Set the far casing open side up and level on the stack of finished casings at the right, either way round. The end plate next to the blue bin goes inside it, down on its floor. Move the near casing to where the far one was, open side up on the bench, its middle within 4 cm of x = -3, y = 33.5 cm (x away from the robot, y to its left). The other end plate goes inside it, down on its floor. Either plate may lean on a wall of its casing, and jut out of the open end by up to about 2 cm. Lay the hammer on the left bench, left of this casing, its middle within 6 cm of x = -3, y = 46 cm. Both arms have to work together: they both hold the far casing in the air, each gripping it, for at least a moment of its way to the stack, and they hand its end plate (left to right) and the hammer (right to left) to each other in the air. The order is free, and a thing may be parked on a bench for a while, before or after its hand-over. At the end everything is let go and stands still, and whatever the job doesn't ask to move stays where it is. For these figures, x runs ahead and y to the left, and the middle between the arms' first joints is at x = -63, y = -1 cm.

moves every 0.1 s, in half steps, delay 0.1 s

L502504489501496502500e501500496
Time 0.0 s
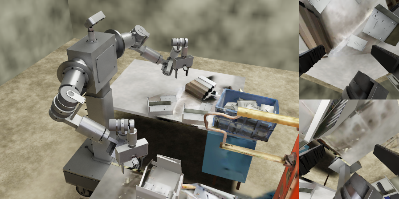C534 R474792512496600502411497454096e461779556 L564791761495600501411496454096e544777801

L512520457498486505500e503498486
L524538421496472508500e508496474
L532558395499460509500e511494460
L543576378501450508500e512492451
L551590377504444505500e512488447
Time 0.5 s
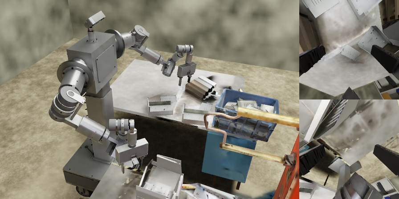C534 R474792512496600502411497454096e461779556 L570801741490599497427490433096e546776795

L561600386506440500500e512486445
L568604405509442495500e509486443
L569598426509448490500e509486448
L564582447507456489500e505488456
L552560466507468489500e503492467
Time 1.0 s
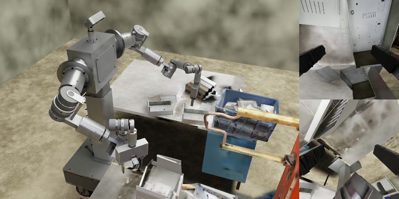C534 R474792512496600502411497454096e461779556 L588828716495600498471497404096e548773781

L530534483504482492500e501494480
L511512494501494496500e500498494
hold
hold
hold
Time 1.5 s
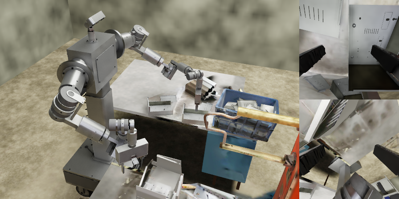C534 R474792512496600502411497454096e461779556 L593834712500600500482500402096e549772777

hold
L500512500500500500460
L500524500500500500460
L500526500501500502462
L499526498501502502474
L499526498500502500490
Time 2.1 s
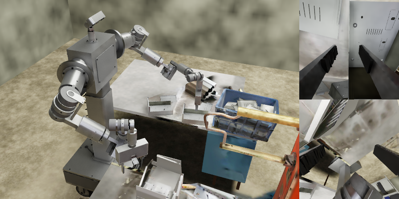C534 R474792512496600502411497454096e461779556 L594839712500600500482500402041e548773777

L498524501
L498520501
L499518498
L499516498
L498512501
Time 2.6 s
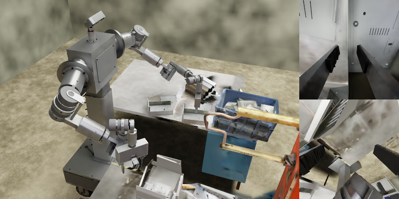C534 R474792512496600502411497454096e461779556 L594844712500600500482500402036e547775777

L498512501
L500512500
L500506500500500500464
L499502498500500500464
L499500498500500500489
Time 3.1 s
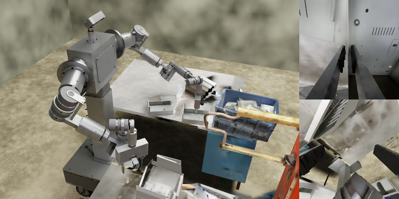C534 R474792512496600502411497454096e461779556 L594847712500600500482500402002e546775777

hold
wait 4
L500488500
L500476500
L502482499
L502482499
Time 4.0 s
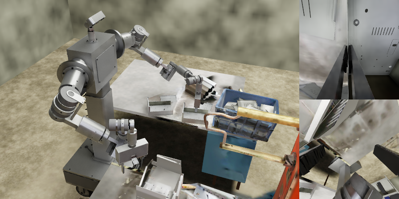C534 R474792512496600502411497454096e461779556 L593844712500600500482500402002e547775777

L500474500
L502480499
L502494499
hold
hold
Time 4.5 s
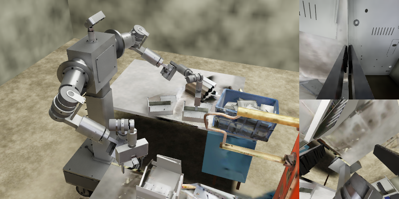C534 R474792512496600502411497454096e461779556 L593841712500600500482500402002e548773775

hold
L492494479498504501498e502494487
L466476419496514506498e507478449
L432448348493528509498e511454396
L401416298491540510498e508428359
L376388277493546509498e497398333
L362366284495548504498e481372326
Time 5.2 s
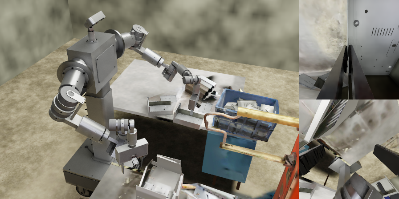C534 R474792512496600502411497454096e461779556 L575827677491600496460493409002e548761753

L355352306497546497498e461356333
L358352339501542491498e439352350
L371364374503536486498e424358372
L391386405502528487498e423378405
L420416438502520489498e434408435
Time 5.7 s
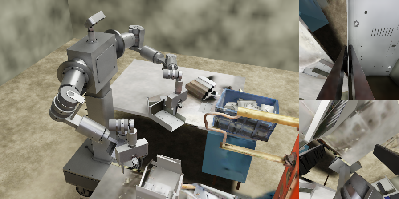C534 R474792512496600502411497454096e461779556 L539792634494600499429495430002e536727715

L454450466501512491498e457446463
L483480487501506496498e484480486
L497496497
hold
hold
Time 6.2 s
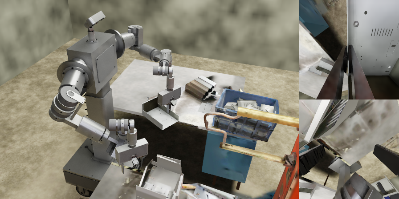C534 R474792512496600502411497454096e461779556 L530783627499600500423500436002e527715706

hold
R506498504499496498500e501500502
R523494515498488494500e500500511
R546488532494478489500e500500523
R566480553493466486500e500498536
R579474576491456482500e499498545
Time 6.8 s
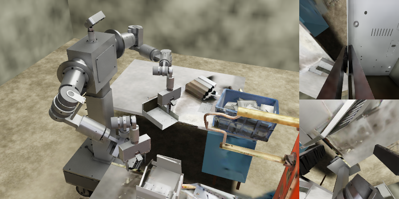C534 R481790517502600499418501443096e460779560 L530783627499600500423500436002e527715706

R587466600492448477500e498498552
R590460625490440474500e495496557
R584454648492436473500e492496560
R570448670492432473500e491494563
R555446686494428472500e489492564
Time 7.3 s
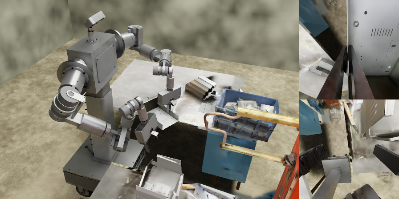C534 R504779550526596499461510408096e459778574 L530783627499600500423500436002e527715706

R531446697495428474500e487492564
R507448700496430476500e484492561
R486452695498432477500e483492557
R468456682499436479500e483492553
R454462661498442482500e484492549
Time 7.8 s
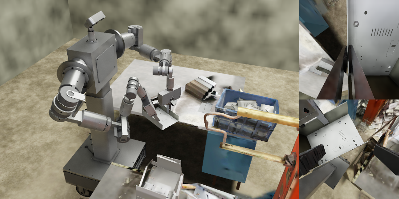C534 R508766602543588520529508405096e456775590 L530783627499600500423500436002e527715706

R447470636497450486500e485492540
R448478608498458490500e488492532
R460486576499470492500e491496522
R475492543499484496500e494498513
R491498516499494498500e498498505
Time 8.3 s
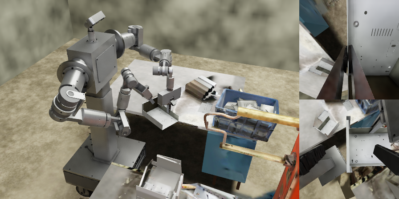C534 R496759631541584535563502422096e452774598 L530783627499600500423500436002e527715706

hold
hold
hold
hold
R503510503500500500460
R509520507500500500460
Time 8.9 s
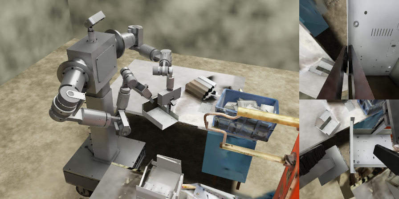C534 R496760633541584536564501423084e452774598 L530783627499600500423500436002e527715706

R510524509501500502462
R509524507501500502474e506516470
R509522507500500500490e512516462
R510520503
R506518504
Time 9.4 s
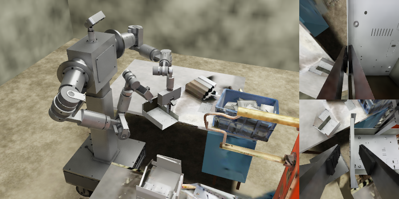C534 R498765635541584536564502423037e451778594 L530783627499600500423500436002e527715706

R506516506
R506516504e509506473
R503514503e514504469 Le506490504
R506510500 Le506488504
R505510502 L504498501
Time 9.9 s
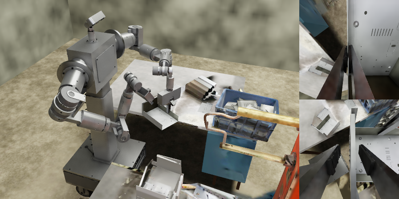C534 R500769636541584536564502423036e452781589 L530783627499600500423500436002e527714706

R503506503500500500465
R501502502498500501465e507498491
R500500500500500500489e507498491
hold
hold
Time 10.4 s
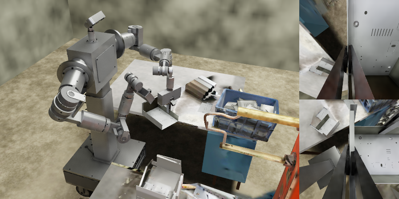C534 R500770637541584536564502423002e452781588 L530782627499600501423500437002e527714706

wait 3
R499494496 L499494496
R497488492 L497488492
R497486492 L498486490
R497484492e521486486 L498486490
R497484492e524484483 L497484491
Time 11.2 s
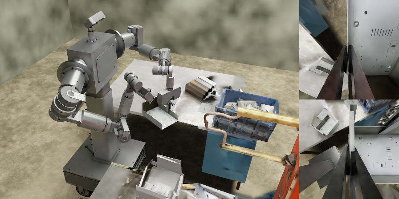C534 R500768635541584536564502423002e454780588 L529780626499600501423500436002e525713705

R497486491 L498484490
R499492496 L500492494
hold
hold
hold
